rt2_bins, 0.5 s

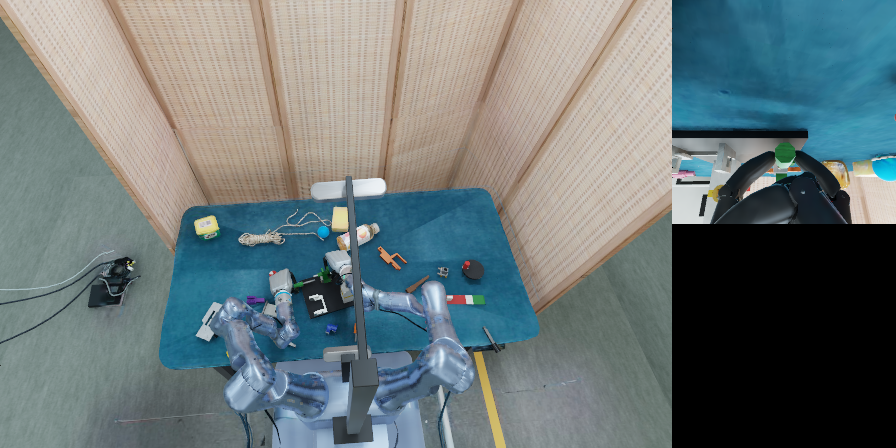R 463 45 65, -17 67 -73, 97 24 -1, 15, tips -28 101 105, -50 113 131, -52 87 95, -55 85 65, -70 83 53. L 431 168 30, 21 -67 -71, 96 29 1, 15, tips 19 102 110, 43 112 135, 38 76 82, 48 74 63, 62 70 51. Camera -181 36 1406, 54 -2 -84, -6 -100 -1

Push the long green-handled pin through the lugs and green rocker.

0 128 128 128 128 128 128 255 128 128 128 128 128 128 128 128 128 128 128 128 128 128 128 129 122 125 128 128 128 255 128 128 128 128 128 128 128 128 128 128 128 128 128 128 128
